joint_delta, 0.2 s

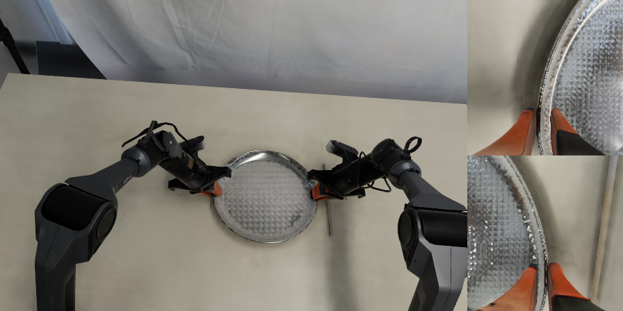R joints -4 127 -82 37 60 -24, 399 -193 36, -2 50 -86, 2 -86 -50, 9. L joints -18 125 -83 -40 50 5, 386 62 36, 0 -50 -87, 5 -87 50, 10. Camera -14 7 911, 50 1 -87, 7 -100 3

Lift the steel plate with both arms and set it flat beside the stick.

R506523487500492498496 L503522490499491512496
